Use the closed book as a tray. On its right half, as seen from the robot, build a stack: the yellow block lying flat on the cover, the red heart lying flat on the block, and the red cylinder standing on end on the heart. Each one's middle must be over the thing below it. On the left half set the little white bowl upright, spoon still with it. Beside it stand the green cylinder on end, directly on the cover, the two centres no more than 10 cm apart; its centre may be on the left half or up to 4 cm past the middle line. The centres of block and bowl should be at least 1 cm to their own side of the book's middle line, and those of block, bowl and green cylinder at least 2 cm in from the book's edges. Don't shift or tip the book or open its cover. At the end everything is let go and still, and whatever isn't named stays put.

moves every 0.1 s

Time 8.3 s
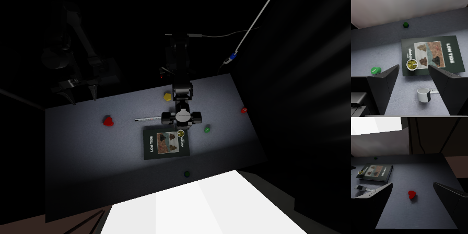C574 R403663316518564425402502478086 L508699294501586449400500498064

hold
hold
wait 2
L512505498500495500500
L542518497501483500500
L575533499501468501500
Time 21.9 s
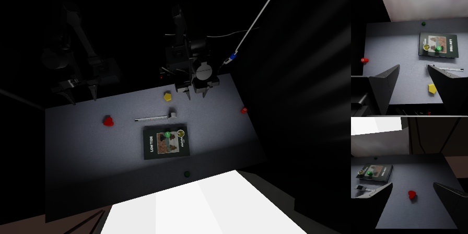C574 R403663316518564425402502478086 L526673325509586450402500482061

hold
hold
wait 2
R506503498500498500500
R523510494502492501500
R548521490504483503500
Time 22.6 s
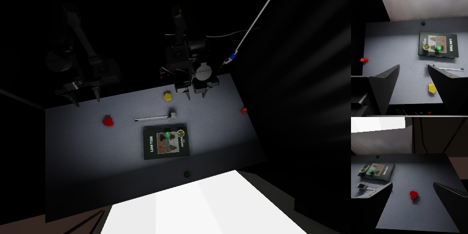C574 R409666315523565428404501471086 L526674325509586450402500482061

R571531491505475505500
R590540498505469505500
R603549511506465506500
R609557527506463507500
R607561543505462507500
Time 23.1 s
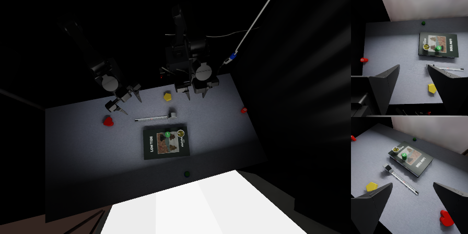C574 R456690321549576457435498424086 L526674325509586450402500482061

R598562555505464506500
R584558562504467506500
R566552562503471505500
R546540551502478504500
R525524532501487502500
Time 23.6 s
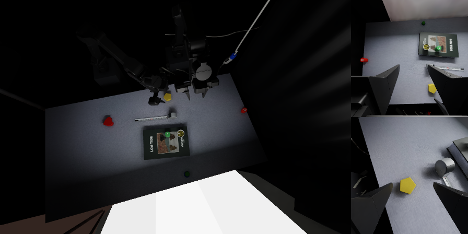C574 R490716349556582489480500402086 L526674325509586450402500482061

R510509513500495500500
R502502502
hold
hold
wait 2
R500505499500501500500
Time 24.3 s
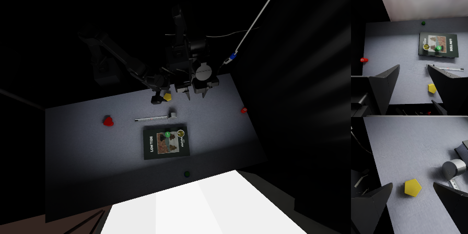C574 R491717351557582490482500402086 L526674325509586450402500482061

R501509498
R502512498500502500495
R502512498500503500495
R502512499
R501512499
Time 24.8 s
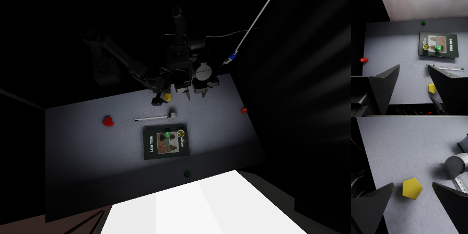C574 R491723350556582488479500402082 L526674325509586450402500482061

R501512500
R500512499
R501509500
R501506500
R501502500500500499460
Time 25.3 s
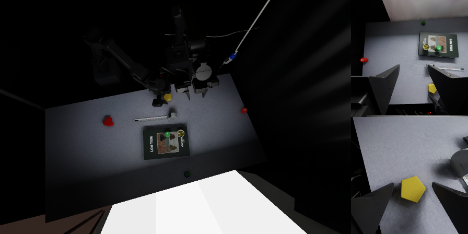C574 R492727350556582488479500402074 L526674325509586450402500482061

R500500500500500499460
R500500500500500500466
R500499500500501500487
R500499500500500500490
R500500500500500500491
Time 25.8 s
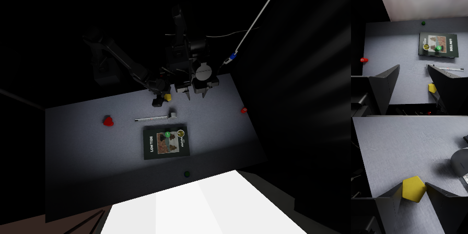C574 R492728350556582488479500402043 L526674325509586450402500482061

R500499499500500500491
R500488500
R499478500
R498469497
R497467493
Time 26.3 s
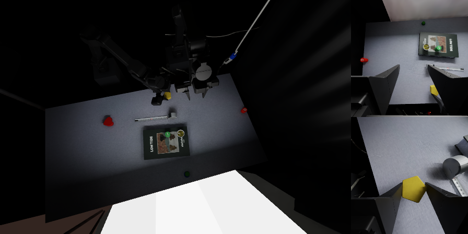C574 R491719349556582488479500402043 L526674325509586450402500482061

R495470489
R494475486
R496486491
R499495497
hold
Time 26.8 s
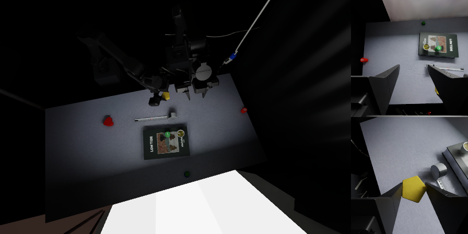C574 R490710345556582488479500402043 L526674325509586450402500482061

hold
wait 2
R499501487500505500490
R496501453500516500490
R486503413501529500490
R471504386500539500490
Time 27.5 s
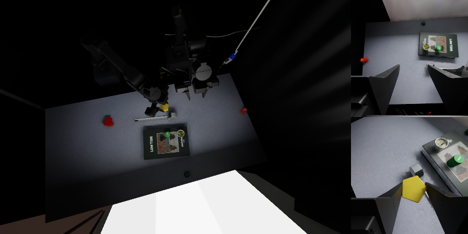C574 R487712322551582473453500412043 L526674325509586450402500482061

R457507383500541499490
R454507400500536499490
R465505436500523499490
R485503474500510499490
R498501496
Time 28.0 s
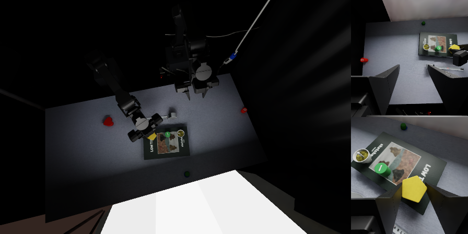C574 R471715288535582454421500439043 L526674325509586450402500482061

hold
hold
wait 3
R500504500
R501508500
R500511499
